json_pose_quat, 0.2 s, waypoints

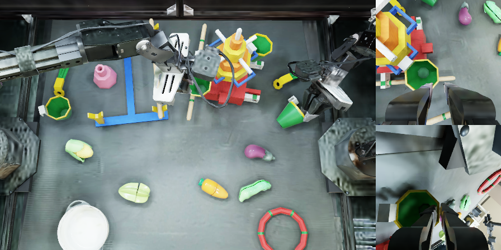R 100 -330 53, -58 42 -70, -81 -26 52, 3. L 137 -25 172, -8 -41 -91, -97 23 -2, 14. Camera -151 -21 908, 26 0 -97, 0 -100 0
{"right": {"position": [0.100, -0.330, 0.053], "rotation": [0.036, 0.693, -0.607, -0.388], "gripper": 0.003}, "left": {"position": [0.137, -0.025, 0.172], "rotation": [0.160, 0.603, -0.769, 0.141], "gripper": 0.014}}

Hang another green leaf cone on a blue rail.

{"right": {"position": [0.100, -0.330, 0.079], "rotation": [0.038, 0.692, -0.613, -0.381], "gripper": 0.000}, "left": {"position": [0.137, -0.025, 0.171], "rotation": [0.160, 0.602, -0.769, 0.140]}}
